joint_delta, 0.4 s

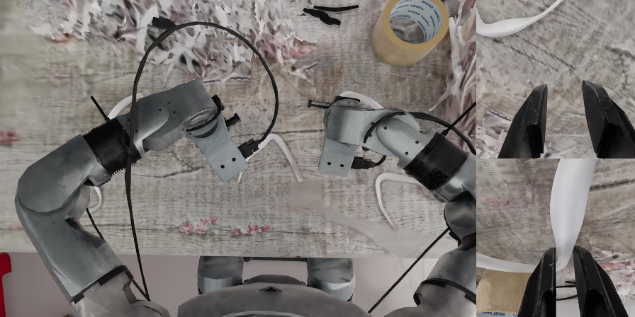R joints -61 -46 57 1 -44 -28 76, 316 -115 61, 32 -6 -94, 17 99 -1, 12. L joints -89 55 -91 -1 -2 -6 -73, 273 97 73, -4 -3 -100, -53 85 -1, 26. Camera 155 -3 704, 13 9 -99, 1 -100 -9

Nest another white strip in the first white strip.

R511577522403489663612488 L511599484513550378525501
